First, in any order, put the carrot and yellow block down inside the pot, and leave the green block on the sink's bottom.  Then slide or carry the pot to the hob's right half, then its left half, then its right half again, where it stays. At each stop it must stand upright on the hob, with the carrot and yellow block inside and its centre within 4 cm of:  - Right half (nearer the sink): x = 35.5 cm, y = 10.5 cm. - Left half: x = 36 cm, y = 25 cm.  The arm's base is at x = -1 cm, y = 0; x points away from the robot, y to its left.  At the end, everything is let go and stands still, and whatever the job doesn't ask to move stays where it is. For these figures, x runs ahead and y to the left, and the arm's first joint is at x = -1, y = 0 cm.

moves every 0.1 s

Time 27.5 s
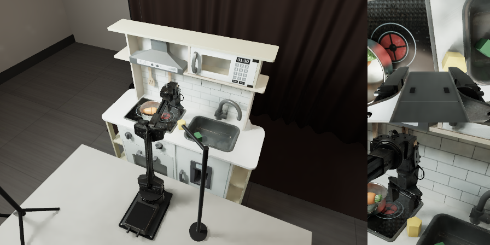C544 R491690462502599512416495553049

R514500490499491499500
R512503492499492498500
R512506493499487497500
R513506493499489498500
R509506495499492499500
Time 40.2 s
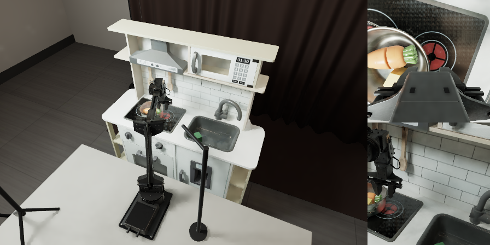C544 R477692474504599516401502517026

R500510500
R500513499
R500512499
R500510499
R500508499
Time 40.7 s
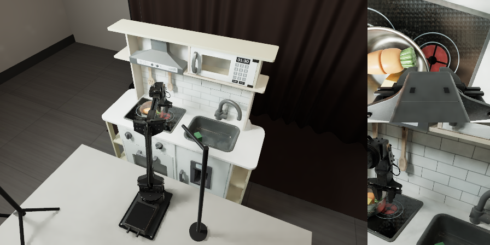C544 R477697475504599517401502516026

R500505499499500499474
R500503499499500499474
R501501499499500500488
R500501499499500500493
R500501499500500500493
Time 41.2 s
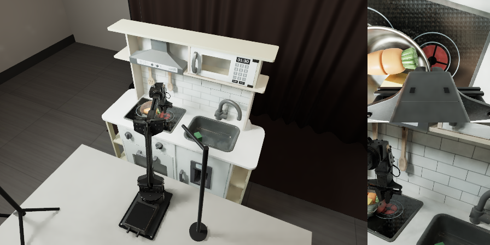C544 R477698475504599516401502516007

R500501499499500500493
R506498496500502500493
R512497493501504500493
R524498487500508500493
R530500485500511500493
R524500488500509499493
R520499490499507499493
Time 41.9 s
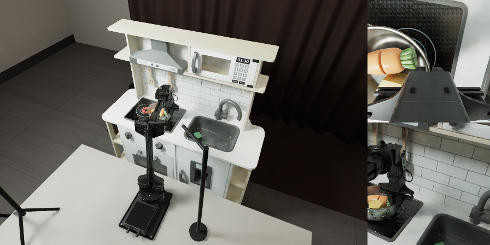C544 R486698471506599516404501527007

R518499491499506500493
R518500490499507500493
R516500491500506499493
R512501492499505499493
R508500494499503500493
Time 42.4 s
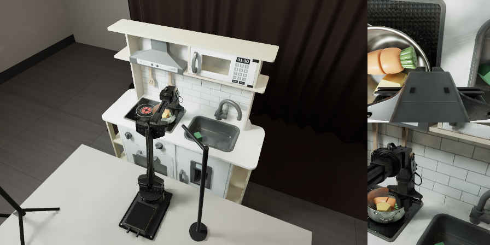C544 R492698468507599515406501535007

R507500495499503500493
R509500495500503499493
R509500494499503499493
R509500493499503500493
R509500494499503500493
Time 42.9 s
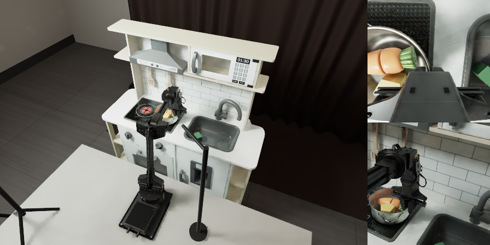C544 R495698467508599515407501538007

R506500496500502500514
R503501496499501499505
R502501497
hold
hold
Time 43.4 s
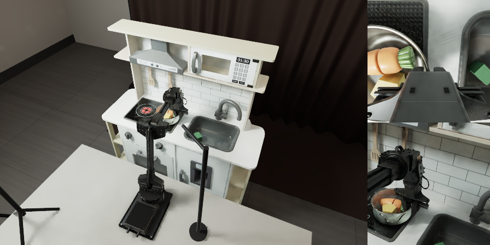C544 R497699466508599514408502539012

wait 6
R490501504499499501500
R482501507498498501500
R473501513
R465500517
R460500519
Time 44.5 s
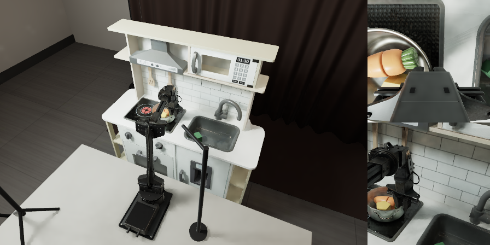C544 R491698469509599514409502542012

R460501518
R472502512
R472501512
R470500514
R473502512
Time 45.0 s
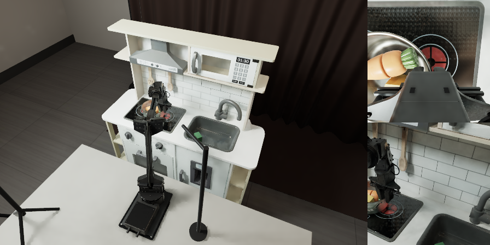C544 R477698475509599514409502541012

R475502510
R479501509
R480501508500499500500
R482502506
R484501505
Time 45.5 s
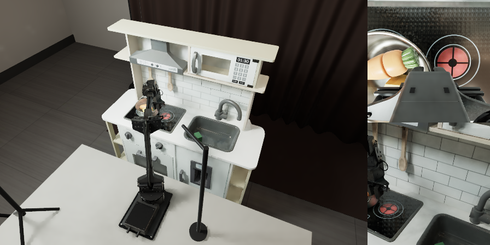C544 R469698479509599515409502540012

R489501504
R490501503
R489501503
R488501504
R487501504
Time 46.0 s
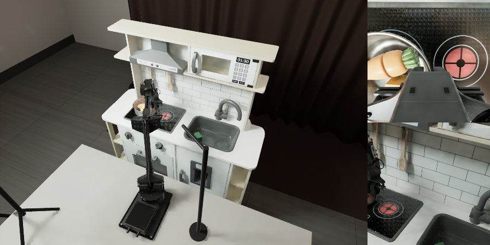C544 R466698481509599515409502540012

R489502503
R492501502500499500506
R494501501500499500506
R495501501
R496501501
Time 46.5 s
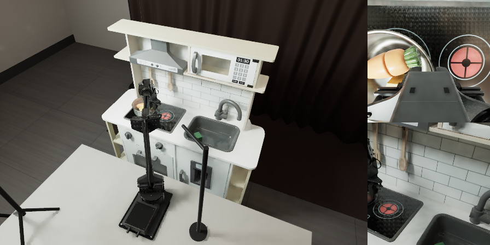C544 R464698481509599515408502540017

R497500501
R497501501
R497501501
R497501501
R497501501
R497500500
R497500500
R497500501
R498499500
R498500500
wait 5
R508499497500500501500
R517497494501501502500
R528497489
R535497484
R527495489
R528496489
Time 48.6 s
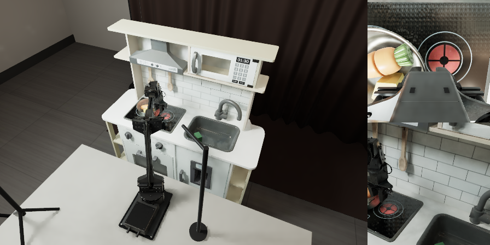C544 R472699477508599513408503540017

R532498485
R528498487
R531498487
R532498486
R528498487
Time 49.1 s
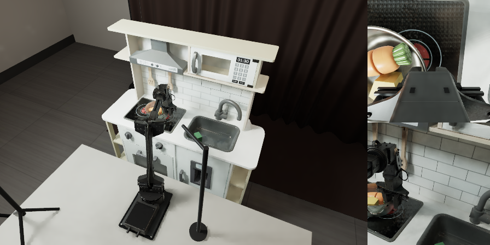C544 R485699471508599513408503539017

R526498488
R522498490
R520499491
R518499491
R515499492
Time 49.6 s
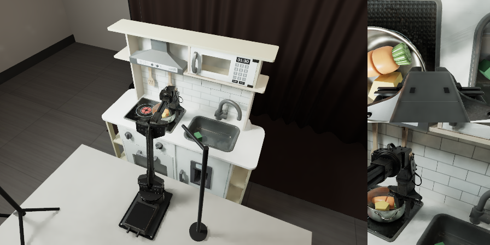C544 R492698468508599513408502540018

R511499495
R509499496
R510499495
R512499494
R512499494
